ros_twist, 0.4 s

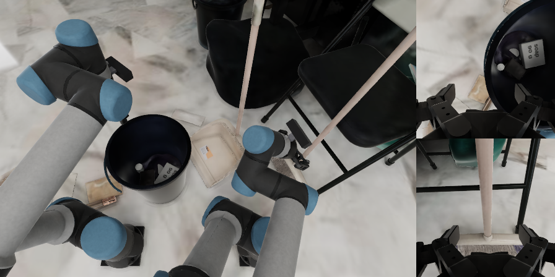R 276 -382 256, 23 -69 -69, -94 -34 2, 85. L 348 238 369, -2 2 -100, -67 -75 0, 85. Camera -110 -48 992, 51 -2 -86, 0 -100 2

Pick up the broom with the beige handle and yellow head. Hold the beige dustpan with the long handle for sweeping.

right_twist: {linear: {x: 0.000, y: 0.000, z: -0.001}, angular: {x: 0.00, y: 0.00, z: 0.00}}
right_gripper: {position: 0.085}
left_twist: {linear: {x: 0.026, y: -0.066, z: -0.008}, angular: {x: -0.14, y: 0.09, z: -0.30}}
left_gripper: {position: 0.085}
